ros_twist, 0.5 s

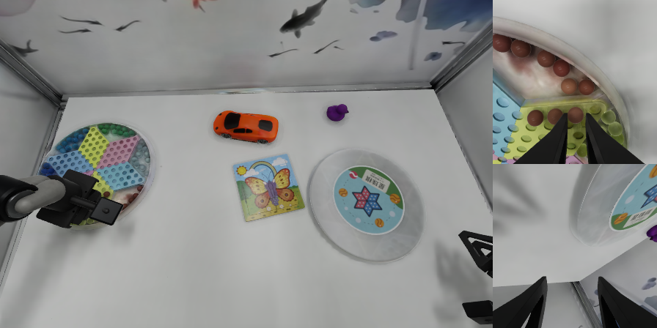R 377 -460 86, 69 7 -72, 39 80 46, 44. L 465 330 35, 0 0 -100, -95 32 0, 15. Camera 350 -4 551, 39 -2 -92, -1 -100 1

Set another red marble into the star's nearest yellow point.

right_twist: {linear: {x: 0.000, y: 0.000, z: 0.000}, angular: {x: 0.00, y: 0.00, z: 0.00}}
right_gripper: {position: 0.045}
left_twist: {linear: {x: 0.004, y: -0.028, z: 0.012}, angular: {x: 0.00, y: 0.00, z: -0.01}}
left_gripper: {position: 0.023}
